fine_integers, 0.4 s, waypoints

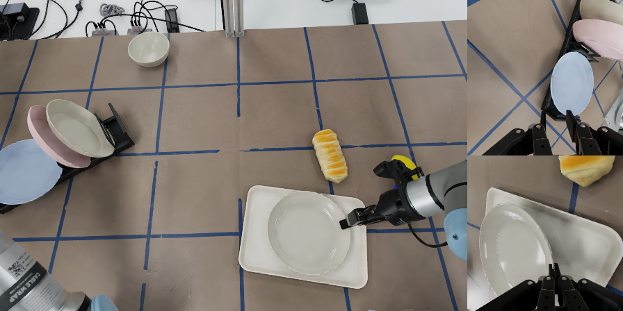R 326 -256 42, -8 59 -80, 12 -79 -60, 3. L 601 715 179, -38 -38 -84, -50 -68 54, 31. Camera 173 -15 785, 42 3 -91, -2 -100 -4
32583,-25605,4218,-24942,-1814,527,316,60095,71511,17904,24687,-8413,-3362,3106

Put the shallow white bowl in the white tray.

32449,-25386,2798,-24903,-1815,562,0,56481,68172,9462,24633,-8458,-3544,3079
